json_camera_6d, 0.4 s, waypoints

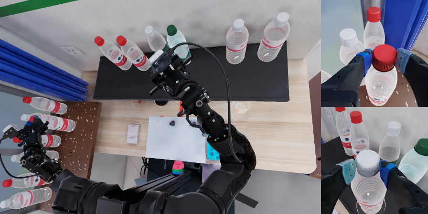R -11 -143 573, -47 -63 61, 74 -66 -11, 30. L -548 53 794, -40 -69 60, 80 -59 -14, 31. Camera 897, -33 -22 -92
{"right": {"position": [-0.011, -0.143, 0.573], "rotation": [-0.476, -0.402, -0.782, 0.741, -0.663, -0.110], "gripper": 0.030}, "left": {"position": [-0.548, 0.053, 0.794], "rotation": [-0.454, -0.422, -0.785, 0.796, -0.589, -0.143], "gripper": 0.031}}

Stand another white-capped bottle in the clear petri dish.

{"right": {"position": [-0.003, -0.137, 0.600], "rotation": [-0.477, -0.404, -0.781, 0.741, -0.663, -0.110], "gripper": 0.000}, "left": {"position": [-0.545, 0.056, 0.805], "rotation": [-0.450, -0.417, -0.790, 0.796, -0.588, -0.143], "gripper": 0.056}}
